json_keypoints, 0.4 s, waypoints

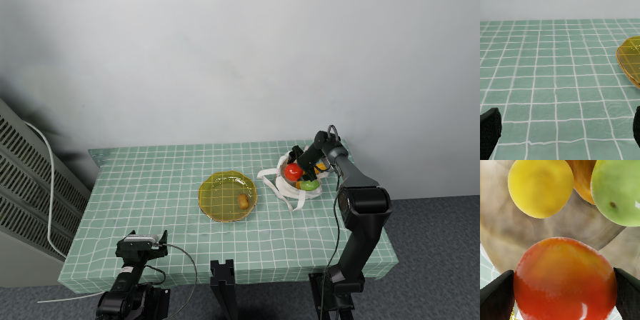R 401 -246 135, 19 25 -95, -90 -35 -27, 72. L 173 285 143, 91 -8 -40, -7 -100 3, 100. Camera -127 5 889, 62 -3 -78, -6 -100 0
{"right": {"points": [378.6, -275.4, 249.3, 442.3, -229.9, 147.4, 359.4, -261.8, 123.0]}, "left": {"points": [63.1, 294.0, 191.3, 168.4, 225.0, 145.0, 177.1, 344.4, 141.7]}}

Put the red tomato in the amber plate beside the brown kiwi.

{"right": {"points": [374.2, -194.7, 310.5, 441.6, -154.1, 211.2, 368.9, -180.0, 184.7]}, "left": {"points": [63.1, 294.0, 191.3, 168.4, 225.0, 145.1, 177.1, 344.4, 141.8]}}
